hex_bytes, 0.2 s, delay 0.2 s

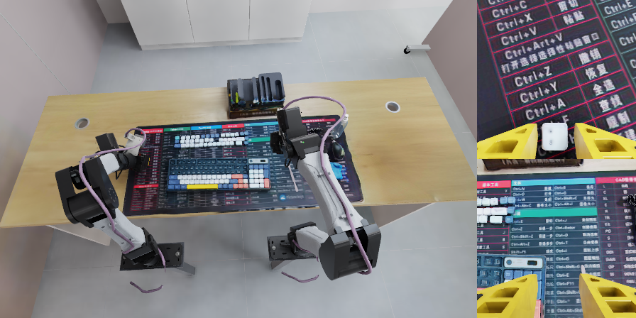R 135 732 441, -2 81 59, 100 -1 5, 30. L -400 917 473, 17 83 54, 96 0 -29, 25. Camera 936, -1 89 45, 100 1 0

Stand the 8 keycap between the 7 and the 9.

800800800800800800AE67F77FA803800800800BED
